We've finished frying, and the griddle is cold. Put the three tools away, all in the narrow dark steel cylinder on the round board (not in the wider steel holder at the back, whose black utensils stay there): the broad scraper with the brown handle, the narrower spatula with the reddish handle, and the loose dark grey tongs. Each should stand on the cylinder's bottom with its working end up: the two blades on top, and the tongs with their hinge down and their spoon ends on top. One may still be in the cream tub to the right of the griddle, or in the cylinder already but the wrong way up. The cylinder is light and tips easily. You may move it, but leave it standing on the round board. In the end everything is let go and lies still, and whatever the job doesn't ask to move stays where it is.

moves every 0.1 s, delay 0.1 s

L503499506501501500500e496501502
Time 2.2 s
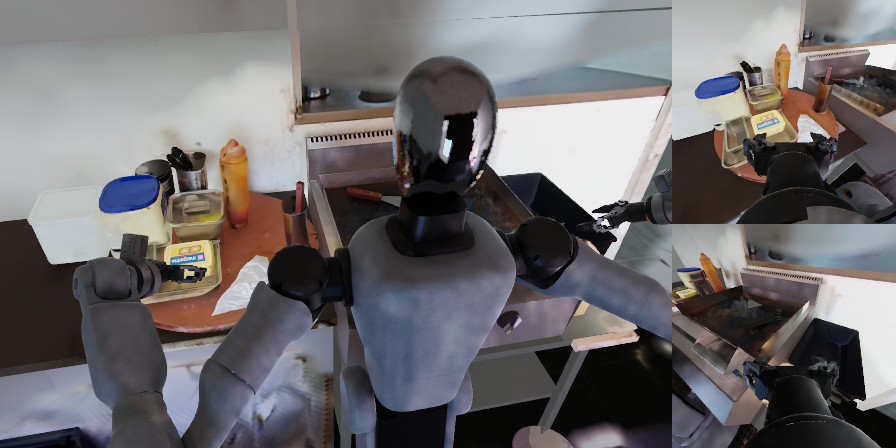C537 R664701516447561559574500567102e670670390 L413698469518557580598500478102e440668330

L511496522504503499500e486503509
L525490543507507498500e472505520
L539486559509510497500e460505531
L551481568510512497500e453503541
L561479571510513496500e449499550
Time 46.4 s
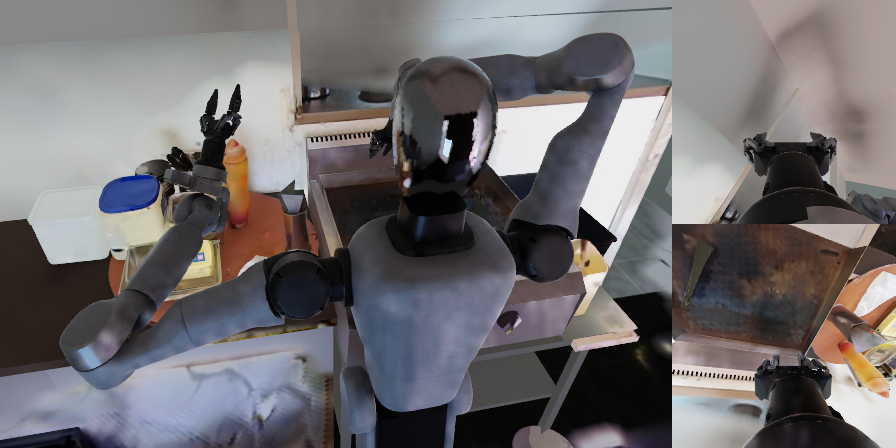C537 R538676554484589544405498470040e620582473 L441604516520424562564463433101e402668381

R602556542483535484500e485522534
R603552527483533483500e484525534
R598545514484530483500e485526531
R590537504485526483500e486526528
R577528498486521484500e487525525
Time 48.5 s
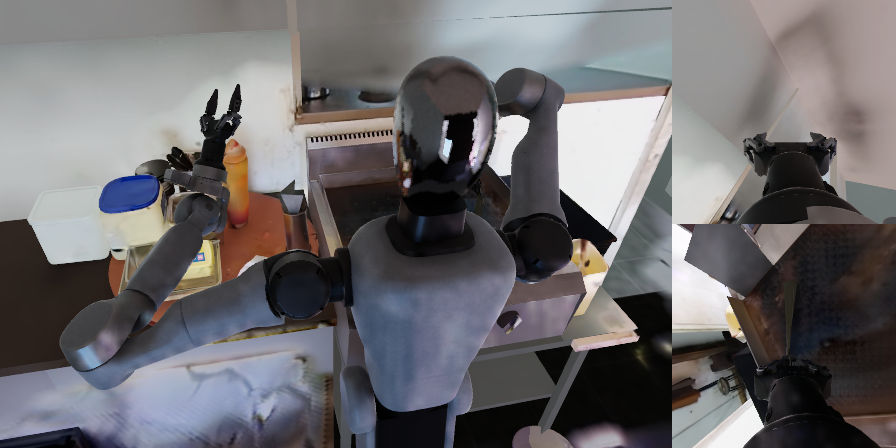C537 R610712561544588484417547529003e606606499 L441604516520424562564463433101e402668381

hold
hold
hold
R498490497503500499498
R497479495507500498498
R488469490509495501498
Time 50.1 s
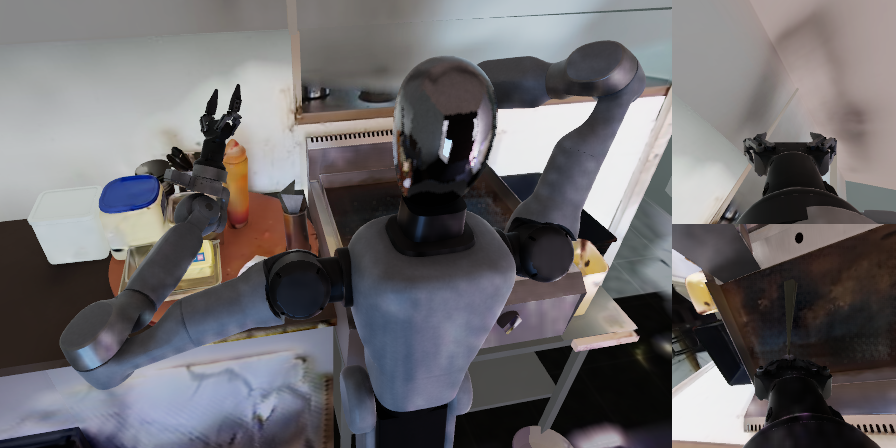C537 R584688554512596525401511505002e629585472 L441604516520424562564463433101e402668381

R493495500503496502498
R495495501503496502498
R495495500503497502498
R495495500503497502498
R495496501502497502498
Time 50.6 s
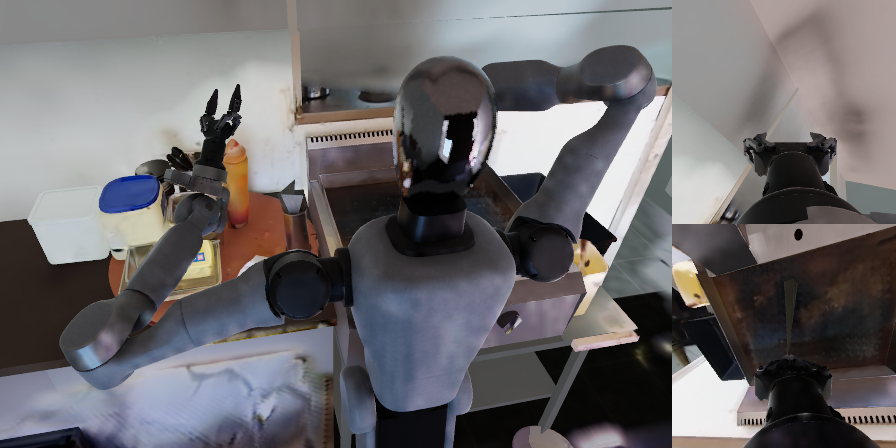C537 R581687554507595529400507500002e634587470 L441604516520424562564463433101e402668381

R498497501
R500498501
R500498501
R500498501
R500498501
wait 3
R497499502501500500498e499500500
R488497508504498502498e499501502
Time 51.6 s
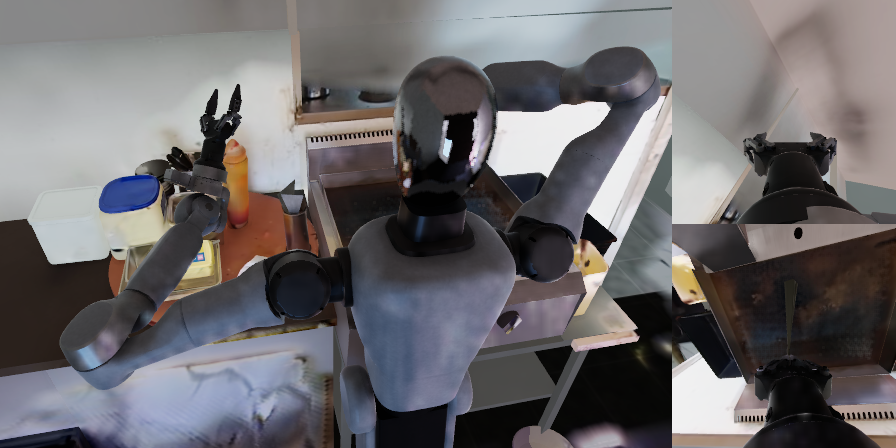C537 R580686554505595531400506498002e635588470 L441604516520424562564463433101e402668381

R473495516508495506498e499502504
R458493522511492509498e499504506
R445487525513490511498e498506509
R432480525516486514498e498507510
R420471522518482516498e498507510
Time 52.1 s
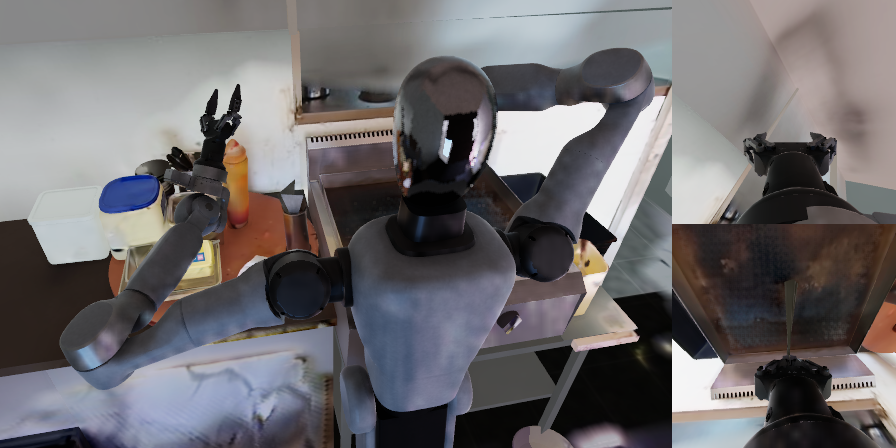C537 R556678568482584552402491481002e634589473 L441604516520424562564463433101e402668381

R413463514519479517498e497508511
R406453503520475518498e497509512
R404447487520472518498e498510512
R407443471520470518498e498510512
R413442456520469517498e497510512
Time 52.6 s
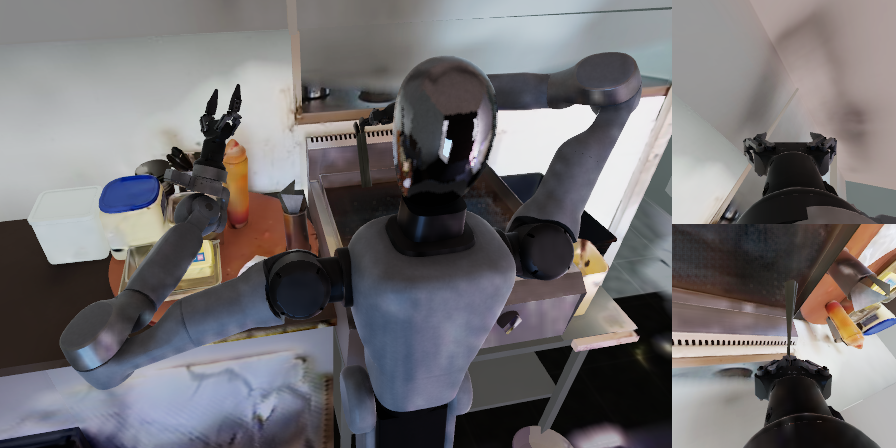C537 R513655569438552559424479438002e633593478 L441604516520424562564463433101e402668381

R424445443519468515498e497510511
R437451433518469513498e498510510
R452458431516471511498e498509509
R465467433514474509498e498508508
R477476444511479507498e499507507
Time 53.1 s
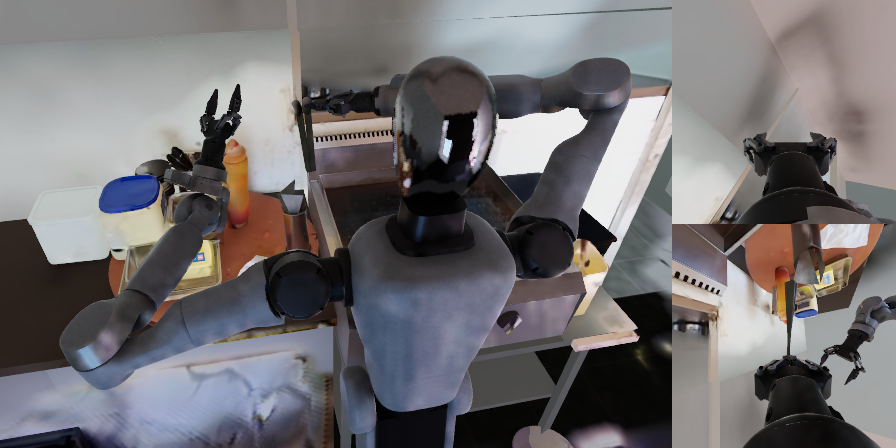C537 R478626535403515521478497402002e632598483 L441604516520424562564463433101e402668381

R486485456508484505498e499505505
R493492475505491503498e499503503
R497498490501497501498e499502502
R499500497
hold
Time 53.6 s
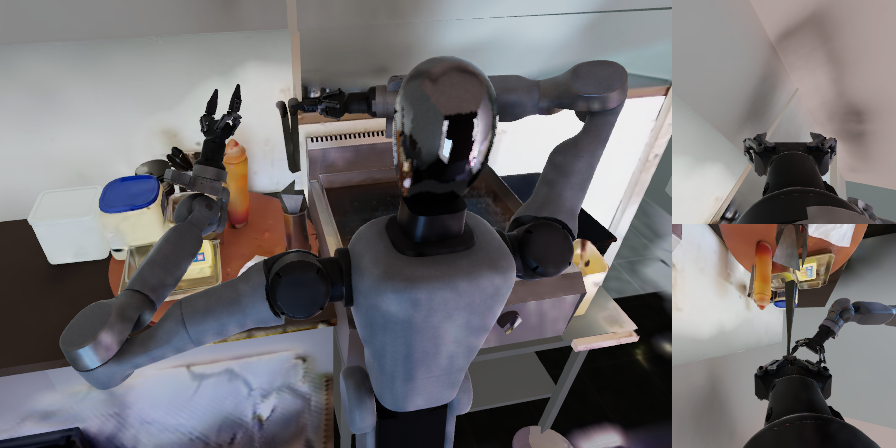C537 R474622522401510507493505400002e632600485 L441604516520424562564463433101e402668381

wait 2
R500511499
R500521499
R501533500500500499498
R501538500
R501537499
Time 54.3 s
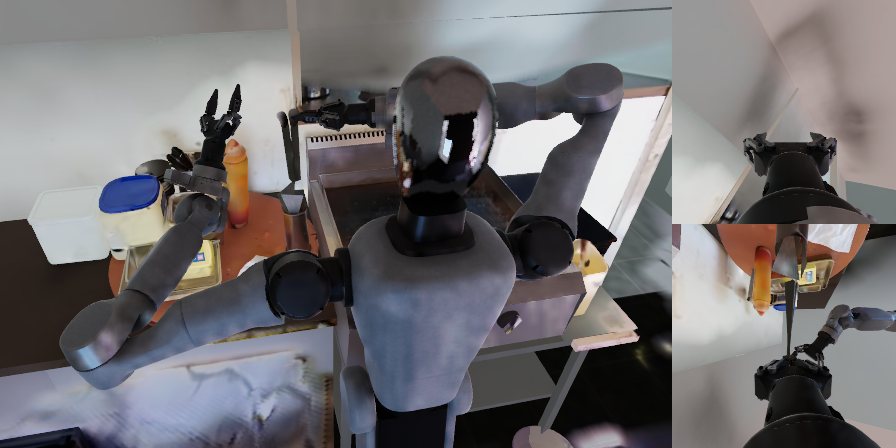C537 R474632522401509508493505400002e631602487 L441604516520424562564463433101e402668381

R501537499
R501537500
R501536500
R502536500
R504537500
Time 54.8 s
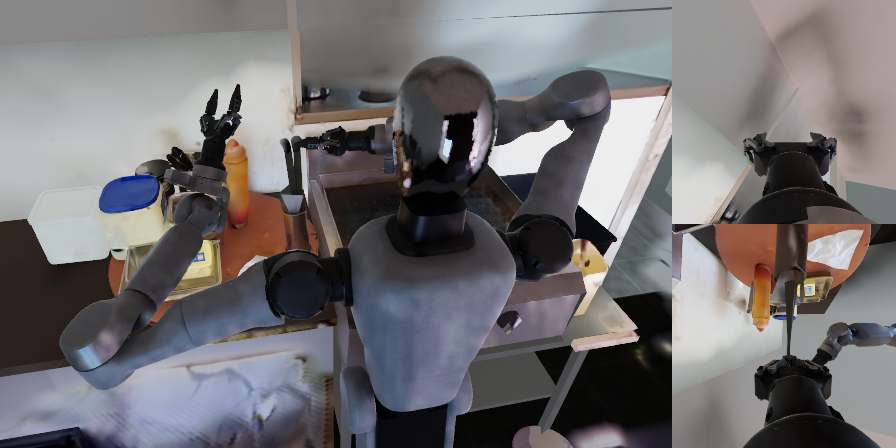C537 R475649522401509507493505400002e629608492 L441604516520424562564463433101e402668381

R505536501
R503536500
R502537500
R502536500
R502536500e500526511
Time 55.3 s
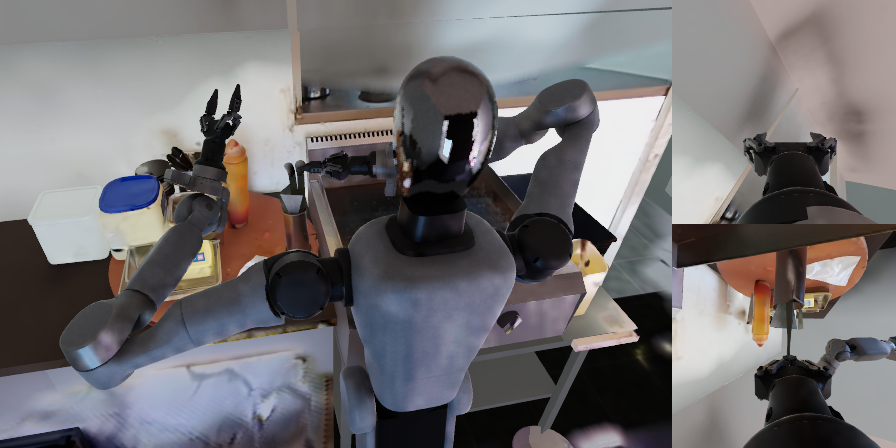C537 R476667522401510507493505400002e627616497 L441604516520424562564463433101e402668381

R501535500e502531512
R501532501
R500518502
R500516501
R500516500e504522504
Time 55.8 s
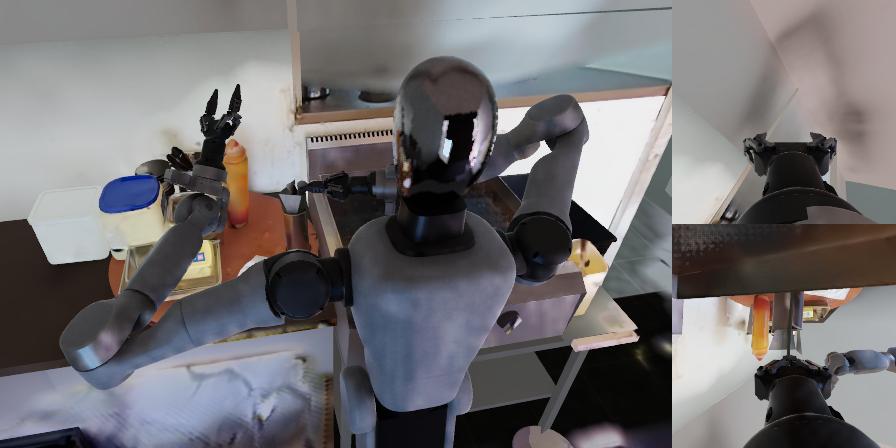C537 R476679523401509507493505400002e627626501 L441604516520424562564463433101e402668381

R500518500e506525504
R500512502
R500509501
R500508500
R500508500e505516501
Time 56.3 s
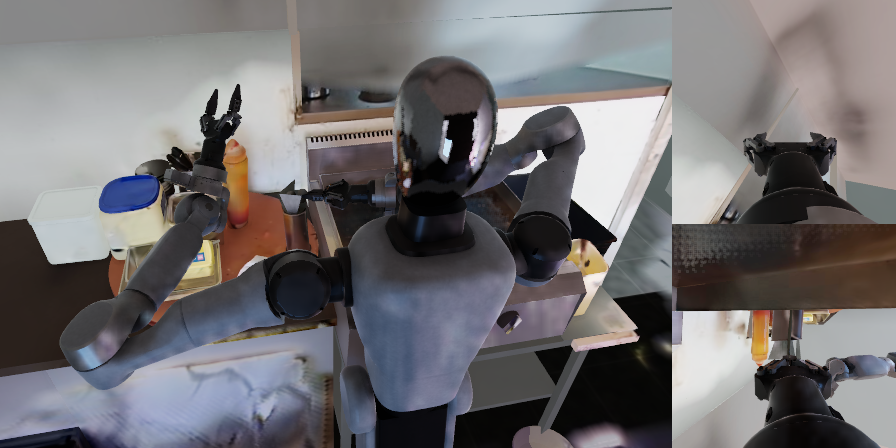C537 R476686522401510507493504400002e628633502 L441604516520424562564463433101e402668381

R500508500e507519500
R501506502
R500506501
R500504501
R500502500e503508500
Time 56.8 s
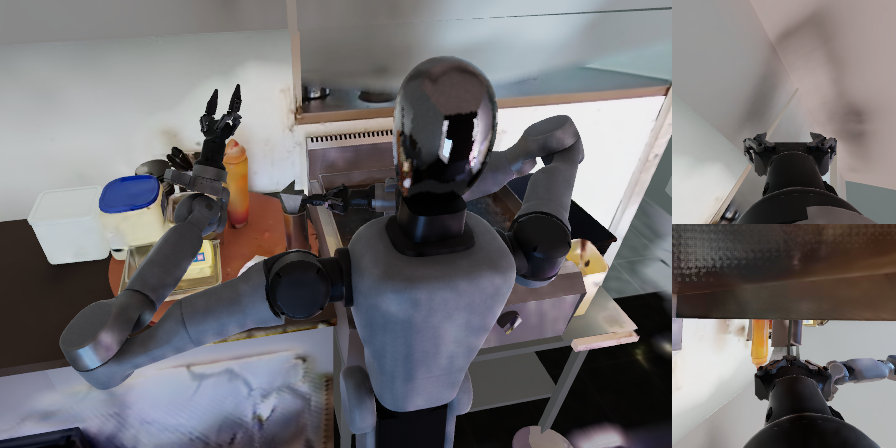C537 R477689522401510507493504400002e629638502 L441604516520424562564463433101e402668381

Re503507499
hold
hold
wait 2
R500500500500499499516
R500500500500499499516
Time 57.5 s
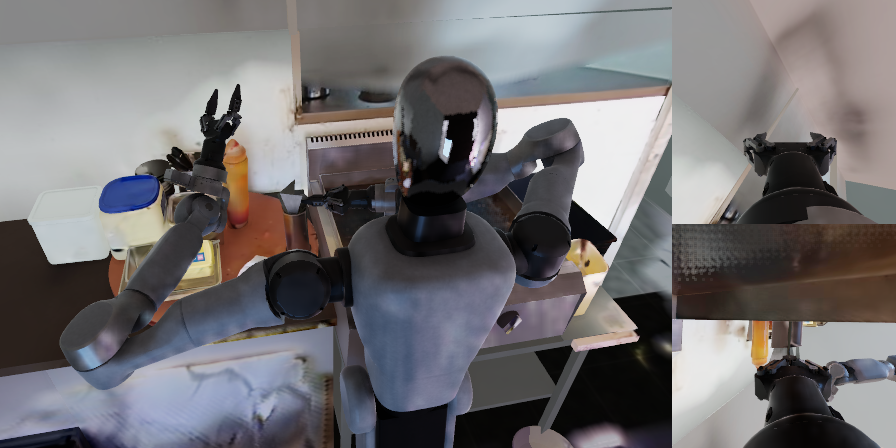C537 R476690522401510507494504400004e630639502 L441604516520424562564463433101e402668381

R500499502501500500513
hold
hold
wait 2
R508496499
R515491499
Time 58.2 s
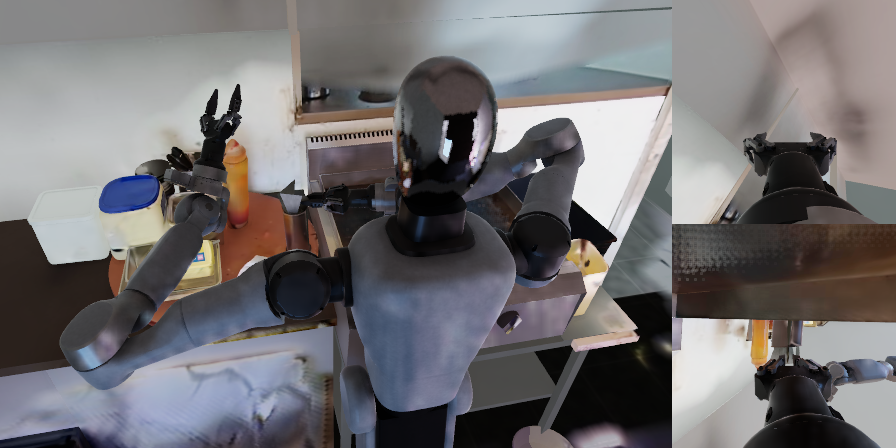C537 R477689522401510507494505400017e631639501 L441604516520424562564463433101e402668381

R527482499500501500506
R535477497500500500506
R539474497500500501518e542493471
R539474498500501501515e540495469
R538473498500501500523
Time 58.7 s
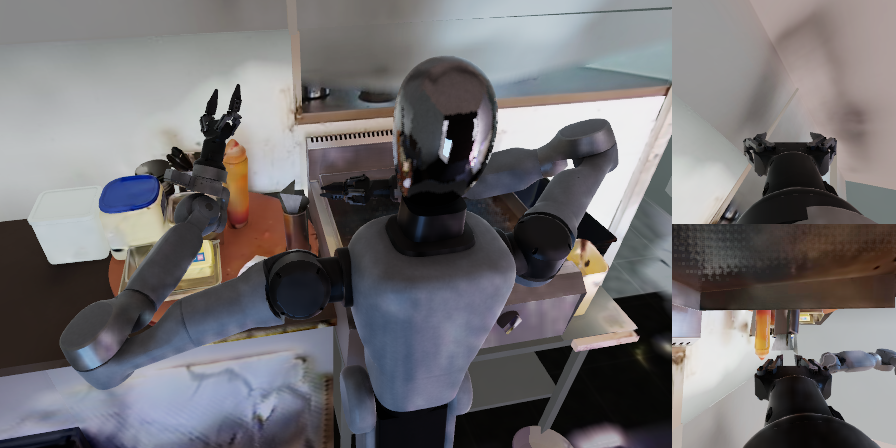C537 R494679521401510507494504400034e646635491 L441604516520424562564463433101e402668381

R538473497500500500516
R522483499501500501510
R507494501
hold
hold
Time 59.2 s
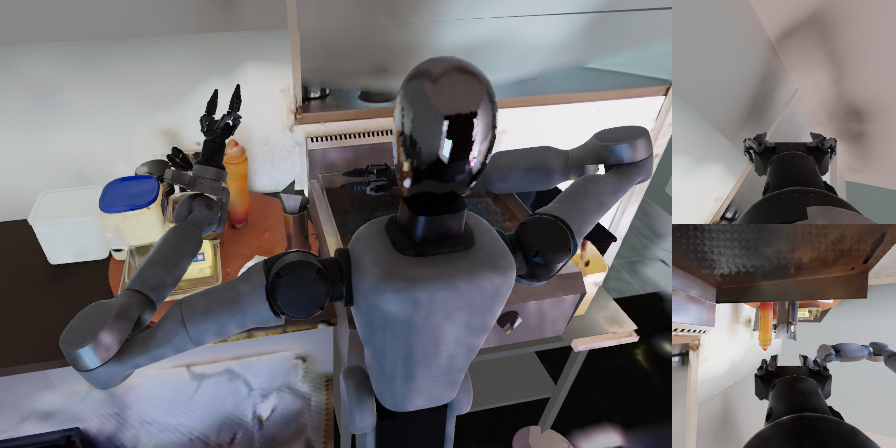C537 R504672521401510507493505400049e657633481 L441604516520424562564463433101e402668381

hold
hold
hold
hold
hold
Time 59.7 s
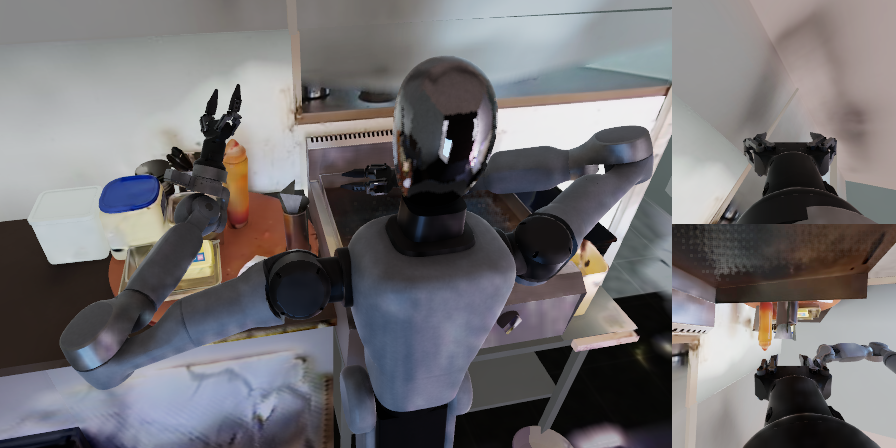C537 R504672521401510507493505400049e657633481 L441604516520424562564463433101e402668381

hold
hold
hold
hold
hold
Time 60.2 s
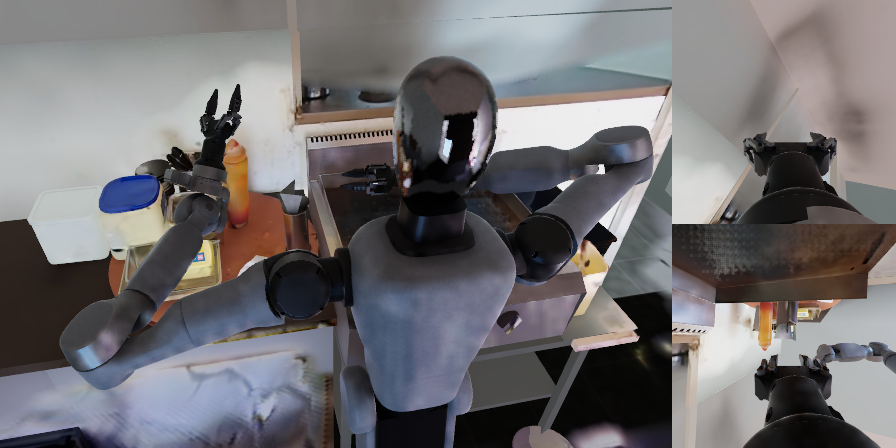C537 R504672521401510507493505400049e657633481 L441604516520424562564463433101e402668381

done
